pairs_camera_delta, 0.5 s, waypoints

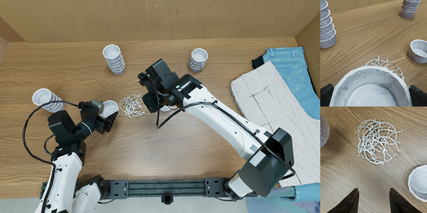R -40 -20 669, -45 13 88, 72 -53 45, 31. L -205 10 691, 50 -58 65, 84 49 -22, 76. Camera 801, 1 -33 -94

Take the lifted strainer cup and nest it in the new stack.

R: position x=+2 y=+9 z=+1 rotation rx=-0.6 ry=+0.3 rz=+0.2 grip=+1 | L: position x=+97 y=+16 z=+1 rotation rx=+2.9 ry=+6.2 rz=+19.3 grip=-16
